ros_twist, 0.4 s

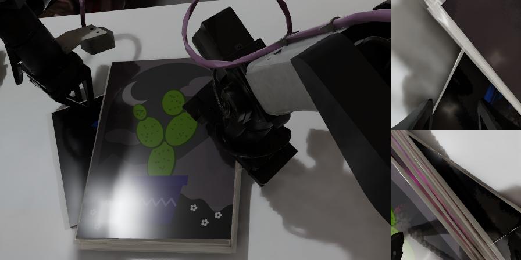R 297 -51 32, 22 36 -91, -58 -70 -42, 89. L 377 189 20, -15 -27 -95, -61 -73 30, 40. Camera -114 -194 727, 51 23 -83, 12 -97 -20

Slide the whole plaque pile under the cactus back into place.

right_twist: {linear: {x: 0.018, y: -0.002, z: 0.009}, angular: {x: 0.00, y: -0.01, z: 0.12}}
right_gripper: {position: 0.089}
left_twist: {linear: {x: -0.025, y: 0.005, z: 0.003}, angular: {x: 0.01, y: 0.00, z: 0.14}}
left_gripper: {position: 0.040}
